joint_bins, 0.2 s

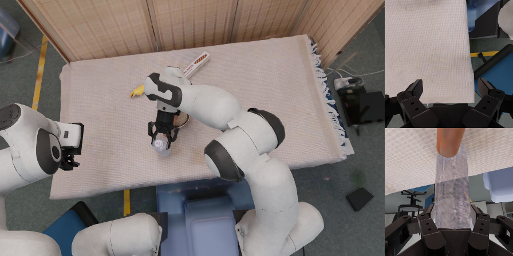R joints 27 39 5 -96 36 90 -10, 350 152 126, -81 23 -54, -29 -96 3, 54. L joints 11 -45 16 -152 11 108 64, 280 409 332, 0 -1 -100, -100 -1 0, 85. Camera 75 6 1138, 32 1 -95, -3 -100 -2

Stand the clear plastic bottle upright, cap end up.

128 128 128 128 128 128 127 41 128 128 128 128 128 128 128 255
